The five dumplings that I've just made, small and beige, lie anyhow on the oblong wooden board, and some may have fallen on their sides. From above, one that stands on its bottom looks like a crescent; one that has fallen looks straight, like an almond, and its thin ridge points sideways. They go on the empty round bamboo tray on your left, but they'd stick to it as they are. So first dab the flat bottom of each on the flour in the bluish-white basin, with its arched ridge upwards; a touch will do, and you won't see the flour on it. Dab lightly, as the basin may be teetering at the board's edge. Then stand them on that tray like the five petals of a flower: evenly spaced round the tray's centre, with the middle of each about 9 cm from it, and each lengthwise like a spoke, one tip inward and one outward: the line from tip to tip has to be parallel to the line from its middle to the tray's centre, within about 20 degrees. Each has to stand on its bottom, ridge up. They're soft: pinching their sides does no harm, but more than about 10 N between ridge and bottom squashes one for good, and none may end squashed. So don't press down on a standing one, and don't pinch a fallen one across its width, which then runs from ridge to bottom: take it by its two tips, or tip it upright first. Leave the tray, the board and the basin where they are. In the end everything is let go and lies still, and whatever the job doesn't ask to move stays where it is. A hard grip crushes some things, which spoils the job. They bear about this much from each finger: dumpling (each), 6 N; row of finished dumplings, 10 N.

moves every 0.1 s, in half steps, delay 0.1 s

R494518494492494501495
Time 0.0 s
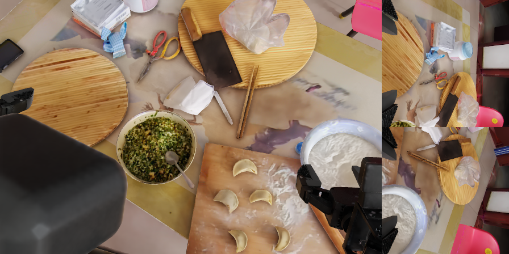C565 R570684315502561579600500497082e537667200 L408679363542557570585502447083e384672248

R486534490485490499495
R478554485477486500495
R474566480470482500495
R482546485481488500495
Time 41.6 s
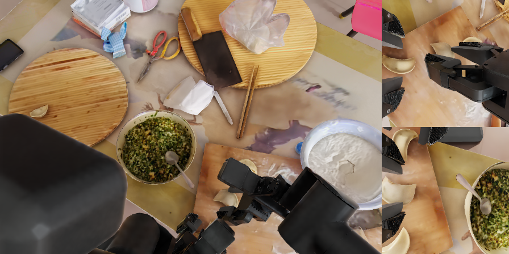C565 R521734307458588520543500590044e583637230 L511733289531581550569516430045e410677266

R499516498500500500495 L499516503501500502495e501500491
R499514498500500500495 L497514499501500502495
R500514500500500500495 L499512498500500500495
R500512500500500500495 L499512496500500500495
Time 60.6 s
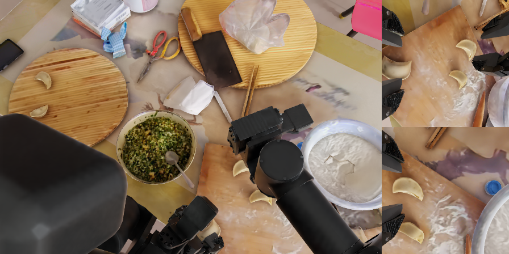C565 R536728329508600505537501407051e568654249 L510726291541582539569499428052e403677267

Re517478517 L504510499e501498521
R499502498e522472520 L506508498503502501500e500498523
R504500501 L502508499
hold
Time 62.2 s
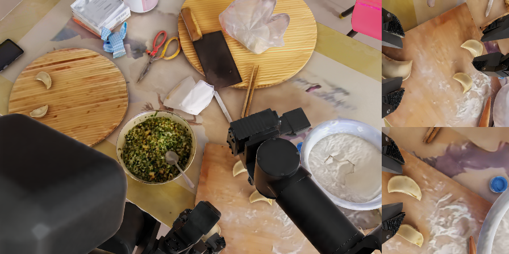C565 R535735328506600503535500406046e568652252 L511733292539582542573500432046e404677268

R505514502499500498495 L500518494498500501495e498500513
R501514502500500500495 L499516496500500500495e497498516
R501512502500500500495 L498514501500500500495
R498512501500500500495 L499514498500500500495
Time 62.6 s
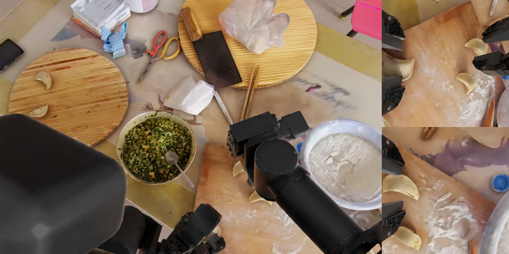C565 R535737328507600502535499406040e569651253 L511736291539582542573500432040e404677269

R500512500502500499495e506488511 L500512500500500500495
R498512501502500499495e507486513 L499512498500500500495
R503506503499500498495 L500510500500500500495
R501502504500500500495 L499506498498500501495e498498513
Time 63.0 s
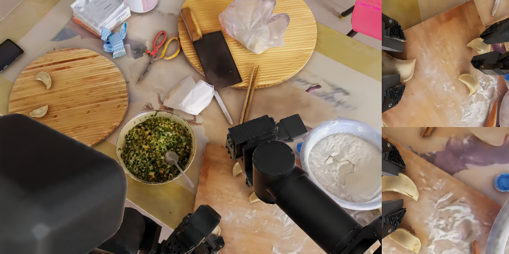C565 R535740328507600502535499406034e570650254 L511738291539582542574500432034e404677269

R501500504500500500495 L499502498500500500495e498498513
R501500502500500500495 L500502500500500500495
R501500502500500500495 L497504499500500500495
R499498503500500500495 L497502499500500500495
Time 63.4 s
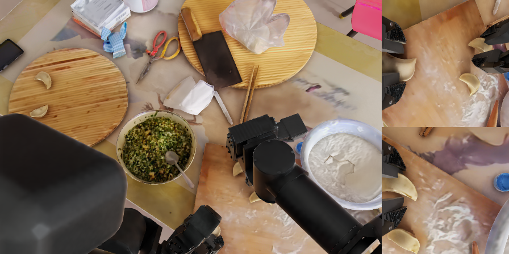C565 R535740328507600502535499406028e569650255 L512738291539582542574500433028e404677270

R499498503500500500495 L497502499500500500495
R498500501500500500495 L497502499500500500495
R500500500500500500495 L499502498500500500495
R500500500500500500495 L499502498500500500508
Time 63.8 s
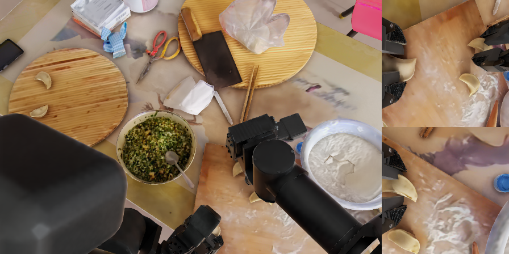C565 R535740329507600502535500406025e569650255 L512738291539582542574500433027e403677270

R500500500500500500495
R500486500500500500508 L499488498
R500472500 L499474498
R501446504 L503446501
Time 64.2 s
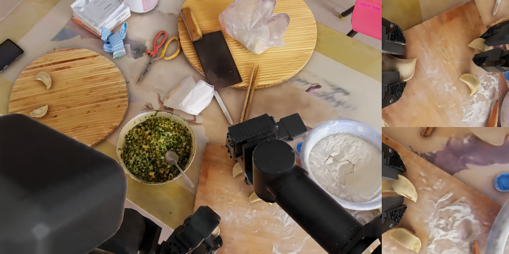C565 R535736328507600501535499406025e571648255 L511735291538582542574501432027e404677270

R501428504 L503426503
R501452508 L508448504
R498484507e509486507 L509480501
Re506490506 L503496501
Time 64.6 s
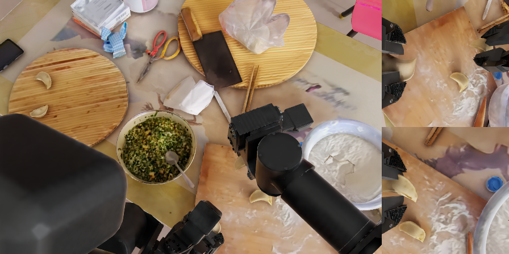C565 R535729328507600502535499406025e573646255 L511728291539582542574500432027e404677270

L503496501
L503496501
L503496501
L503496501
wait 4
R520482497 L496482506
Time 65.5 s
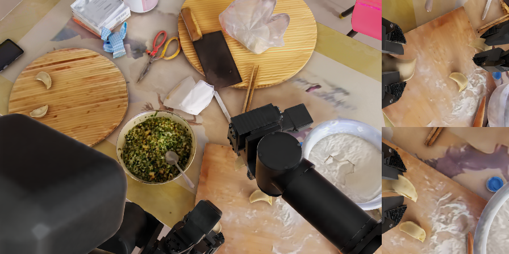C565 R535729329507600502535499406025e574644254 L511727291539582542574500433027e404677270

R540466492499498498500 L490466514500498500500
R563446492499494496500 L482450528500494500500
R573436489497492499500 L474442535500492500500
R576444492497494499500e539438480 L472454540500492500500
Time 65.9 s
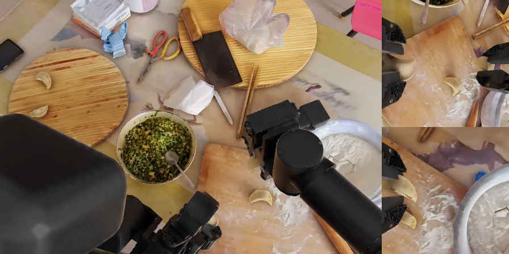C565 R547719326508600501539498408025e579638251 L508718296537582543576500435027e403677271

R570458494499496496500e531444485 L469470539500494500500e487500494
R561470493499496496500 L470478536502494499500e487500492
R564482490497496499500 L469486537500492500500
R569488490497494499500 L465496540500494500500
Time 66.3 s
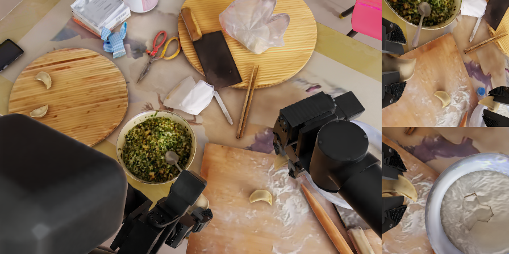C565 R560713324509600499542496409025e585628247 L502713303536582545579500438027e401677271

R571490491 L465498544500494500500
R571494490499496498500 L467498544
R573498489497496499500 L467498546502494499500
R571500490497498499500 L467500544502494499500e481498500
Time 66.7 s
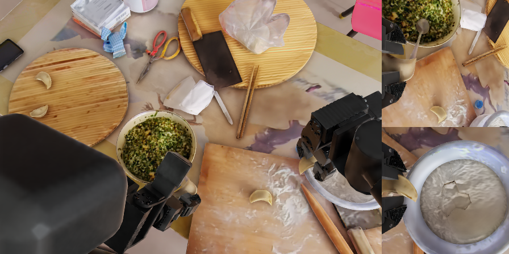C565 R574712321510599498545494411025e587624243 L495712311534582546581500441027e396676273

R571502491497498497500 L468500541500494500500e482498498
R574504488497496497500 L464502543500494500500
R573506489 L466502542500494500500
R567522487497496497500 L465502544
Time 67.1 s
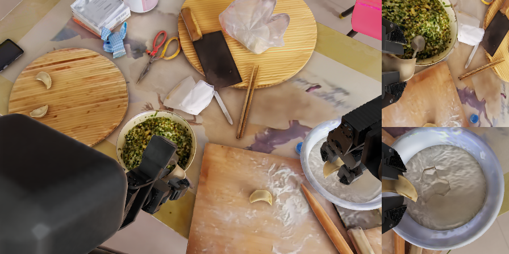C565 R588713319511599497548492412025e588622243 L488713319532582548583500445027e392675275

R560538489497494497500 L467498546500494500500
R551544488 L467498546503494501500e485496501
R541546490497498499500 L462500550502494499500e483496500
R531552491 L456502554500492500500
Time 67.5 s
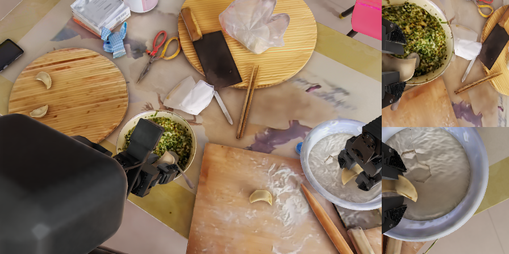C565 R599722318513599497551490414025e587624245 L481712330530582549585500448027e387674277

R515536495497498499500 L465502540501494502500
R508528493 L469500539500496500500
R500530500 L462502548500494500500
R499524496 L467500544503494501500e489496504
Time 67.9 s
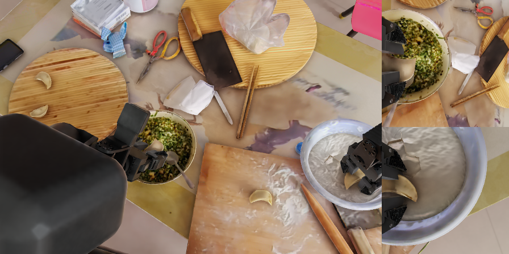C565 R601728318514599496551490415025e586626247 L474712338528581551587500451027e384672278

R499512496 L468500541500494500500e492496503
R498510494 L460502548500494500500
R498510494 L465502540
R498508494 L468500541500494500500
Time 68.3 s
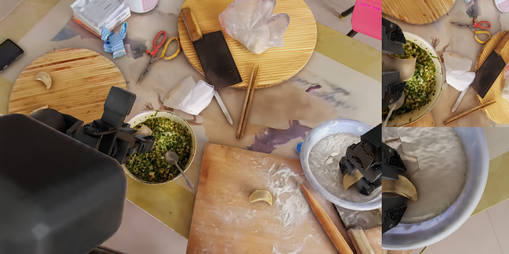C565 R601728318514599496551490415025e585626247 L468712346526581552589501454027e381671280

R498506494 L462502550499494498500
R498506494 L467500544501494502500
R498492494 L468498541501494502500e494496508
R498476494 L462500550500494500500
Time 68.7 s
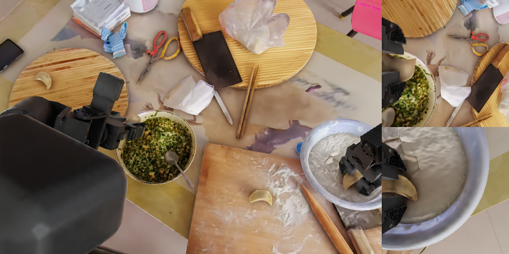C565 R601728317514599496551489415025e586626247 L462713353525582552590500457027e378669283

R499478498 L466500542502494499500
R490458501 L468500541502494499500
R475438496503498501500 L464502547500494500500
R479448501 L465500544501494502500
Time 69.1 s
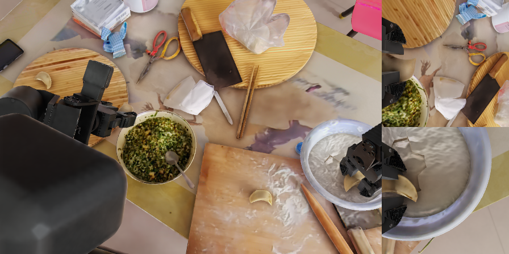C565 R598721315513599495552489415025e587623244 L455713362523581553592500461027e376668285

R465460498503494501500 L472500535501496502500
R450460490503494501500 L474506535500496500500
R440456487503494503500 L466506542502494499500
R459470491 L475504530
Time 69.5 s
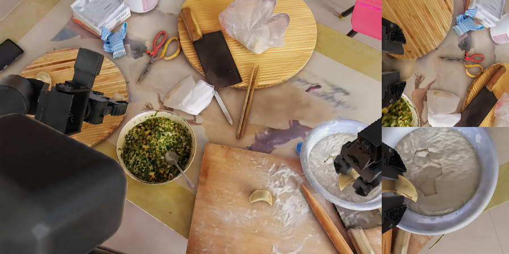C565 R589713313512599497555491417025e589619238 L449714370521581554593500464027e374666288

R455484488 L477506530500496500500
R441492483502496499500 L474510535500496500500
R425494480503494501500 L466508542503494501500e501496508
R450496484 L477506530e504500505
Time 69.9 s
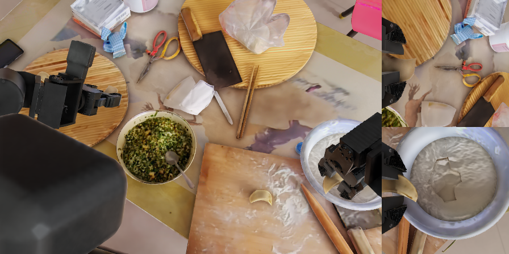C565 R578711310512599499556492418025e590617234 L444715375520581555594500466027e373664289

R452498483501496502500 L478510527500496500500
R442498480501496502500 L474514533500494500500
R428500477501494502500 L468514541501494502500
R452500483 L478508529
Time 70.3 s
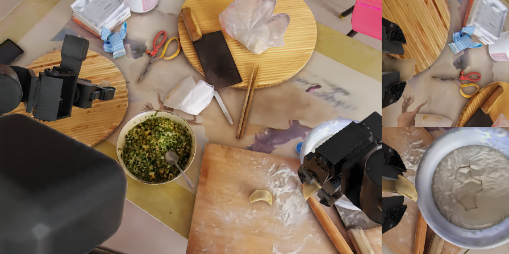C565 R567712307511599500558494419025e590617232 L440718381518581555595500469027e373664290

R452504483501496502500 L478508529500496500500
R445508482502496499500 L475514532500496500500
R430512476501494502500 L467516539503494501500
R447508483 L478510527
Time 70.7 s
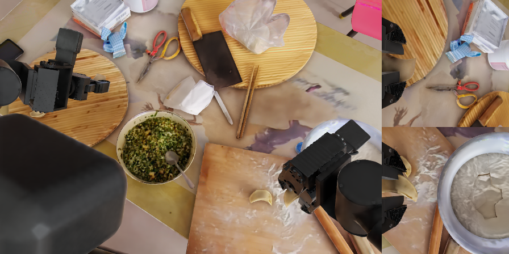C565 R556714303510599501561495421025e589619232 L435720387516581556596500472027e372662292

R452512485501496502500 L479512524500496500500
R443516484 L475514532
R430520476501496502500 L467516539501496502500
R452514483 L478510529
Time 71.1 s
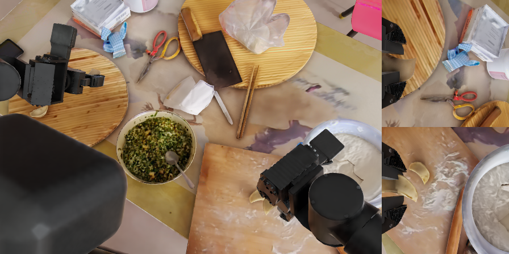C565 R543718299509600502563496422025e588624234 L429723394515581557597500475027e372661295

R451514481499496503500 L480510526500496500500
R443518482501496502500 L475514532500496500500
R430520476501494502500 L469516539501494502500
R453514481 L480510526e510500509
